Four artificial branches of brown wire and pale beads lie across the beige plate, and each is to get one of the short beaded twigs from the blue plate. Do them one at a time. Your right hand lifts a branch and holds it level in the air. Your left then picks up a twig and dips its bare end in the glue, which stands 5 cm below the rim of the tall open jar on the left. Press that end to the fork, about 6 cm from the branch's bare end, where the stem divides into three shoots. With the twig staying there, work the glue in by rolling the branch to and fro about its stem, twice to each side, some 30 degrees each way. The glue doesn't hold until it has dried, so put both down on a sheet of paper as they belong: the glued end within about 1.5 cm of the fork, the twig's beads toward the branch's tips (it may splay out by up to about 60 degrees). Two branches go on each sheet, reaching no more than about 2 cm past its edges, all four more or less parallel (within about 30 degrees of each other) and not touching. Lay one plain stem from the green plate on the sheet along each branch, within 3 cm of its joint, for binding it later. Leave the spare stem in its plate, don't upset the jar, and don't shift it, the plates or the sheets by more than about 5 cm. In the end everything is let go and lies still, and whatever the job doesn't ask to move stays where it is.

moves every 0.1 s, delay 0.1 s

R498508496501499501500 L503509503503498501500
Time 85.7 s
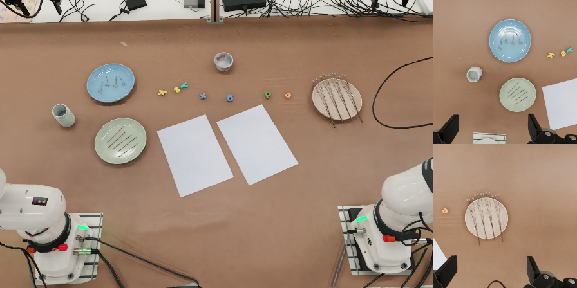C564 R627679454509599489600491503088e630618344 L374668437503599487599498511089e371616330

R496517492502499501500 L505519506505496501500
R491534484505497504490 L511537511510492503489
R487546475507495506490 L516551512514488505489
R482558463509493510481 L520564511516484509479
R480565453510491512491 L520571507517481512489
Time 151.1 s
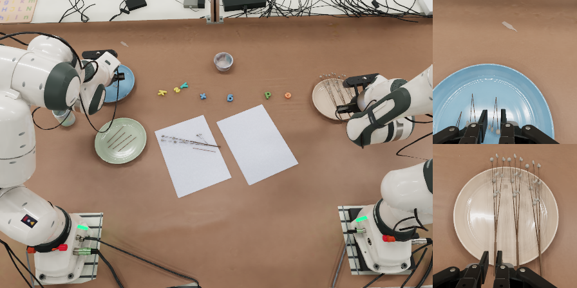C564 R618767419493591540598499518015e631617339 L388774464495582558600500509021e394639361

L499501498
hold
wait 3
R499506504 L501504508
R499511509 L502509515
R499519511 L502513516
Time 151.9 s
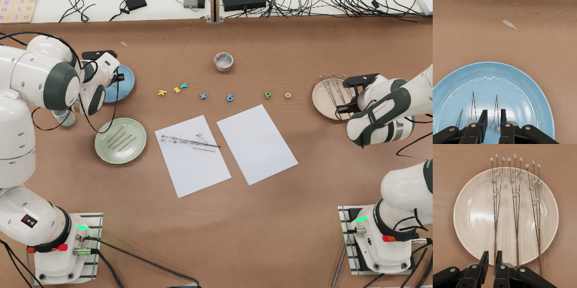C564 R617767419493591540598500518015e631618341 L388774464495582557600500509021e394639361

R500525513 L503518517
R500527511 L502521515
R500527509 L501524513
R500523507 L499522509
R501519506 L498518506
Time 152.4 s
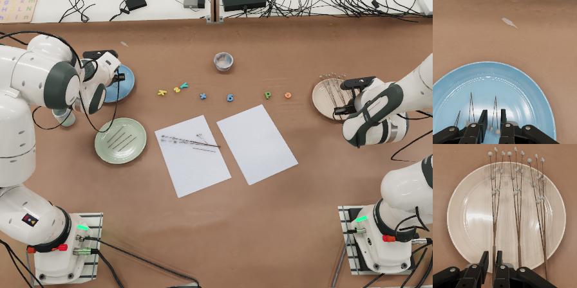C564 R617775421492591540599501517015e631621351 L388777465495583556600500508021e393640362

R501512503 L499514506
R502507501 L500511508
R502503501 L501510508
R503501501 L501510508
R503501501 L501510508
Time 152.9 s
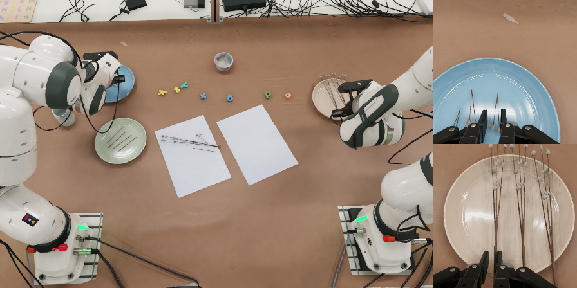C564 R616777421492591540598502517015e631624355 L387777464495583555600501509021e394641363

R504501501 L501510508
R504501501 L500510507
R504501501 L500509507
R502501501 L500506507
L501502505
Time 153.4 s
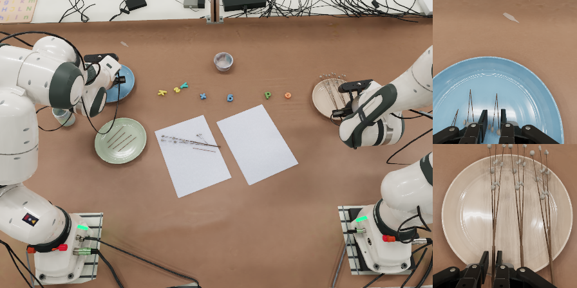C564 R617778421493591540598500517015e631624355 L387780465495582557600500509021e394643365

L501499503
L501497500
R501500502 L500497498
L499498497
L499498497
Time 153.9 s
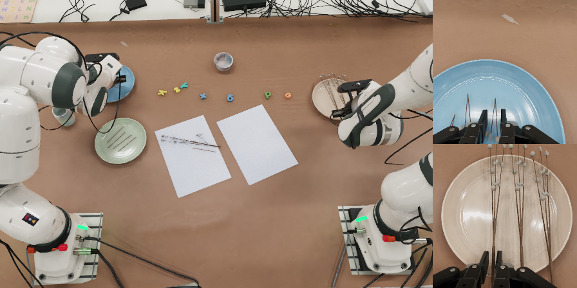C564 R617777422493591540598499518015e630624355 L387781467495582557600500508021e394645366

L499498497
L499498497
L499498497
L499498497
L499498497
L499498497
L499498497
L499498497
L500498497
L500498497
L500498498
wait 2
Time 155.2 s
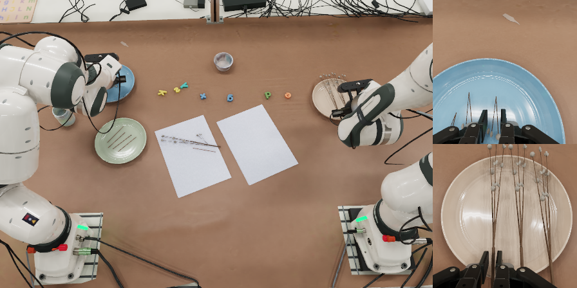C564 R617778422493591540598499518015e630624356 L387780466495582557600500509021e394644366

hold
hold
hold
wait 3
R500500499499499501485
R500500499499499501485
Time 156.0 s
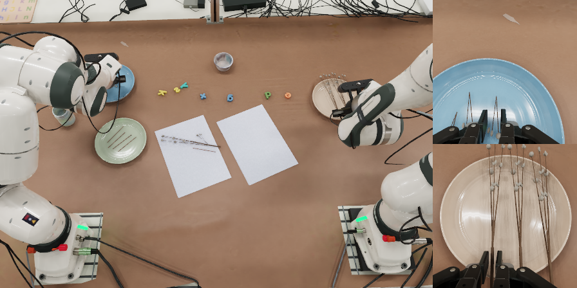C564 R617778422494591540598499517014e630624356 L387780466495582557600500509021e394644365

R499500499499499501486 L501502501
L501504501
R498500500 L501505502
R498500499 L501506502
R498491500 L501508502
